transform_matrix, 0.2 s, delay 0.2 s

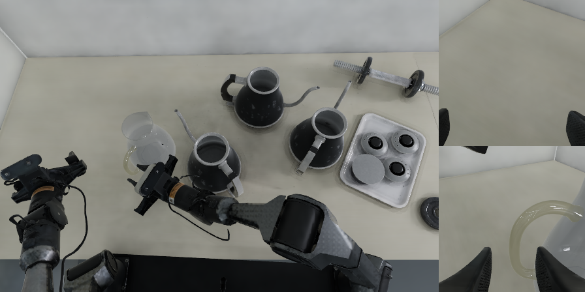R 239 246 121, 42 85 -31, 90 -44 0, 37. L 239 441 180, 71 42 -57, 51 -86 0, 98. Camera 4 -2 869, 40 4 -92, 3 -100 -3
right matrix: 0.141 0.896 0.421 0.239 0.279 -0.444 0.851 0.246 0.950 -0.003 -0.312 0.121; gripper: 0.037
left matrix: 0.491 0.510 0.706 0.239 0.296 -0.860 0.415 0.441 0.819 0.005 -0.573 0.180; gripper: 0.098

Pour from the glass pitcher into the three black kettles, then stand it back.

right matrix: 0.145 0.889 0.434 0.248 0.277 -0.458 0.845 0.264 0.950 -0.002 -0.313 0.118; gripper: 0.036
left matrix: 0.491 0.510 0.707 0.239 0.295 -0.860 0.416 0.441 0.820 0.005 -0.572 0.180; gripper: 0.099
